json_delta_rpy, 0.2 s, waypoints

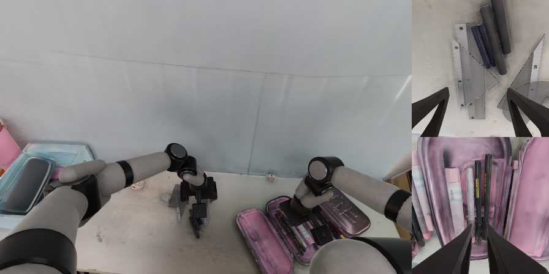R 354 -267 66, 0 0 -100, -38 93 0, 17. L 450 26 32, 0 0 -100, -7 100 0, 73. Camera -4 -13 792, 71 2 -70, 1 -100 -2

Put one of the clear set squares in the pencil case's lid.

{"right": {"position": {"x": 0.1, "y": -0.3, "z": 0.0}}, "left": {"position": {"x": -3.0, "y": -0.6, "z": -14.7}, "rotation": {"roll": -0.1, "pitch": 0.1, "yaw": -0.1}, "grip": 0.82}}
